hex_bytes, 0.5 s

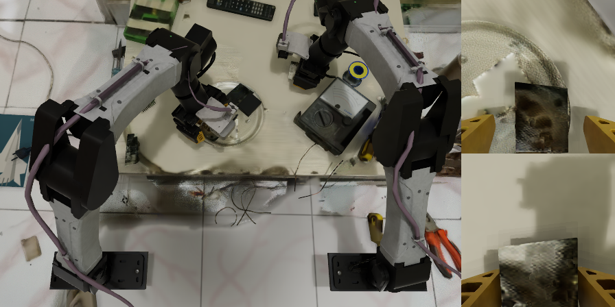R 178 721 399, -27 96 5, 29 3 96, 50. L -48 695 246, 30 92 -26, -62 -2 -78, 65. Camera 743, 0 97 25, 100 0 0

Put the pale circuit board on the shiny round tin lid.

8BA79664B6F9801BDBEA58738545E09188025894F7
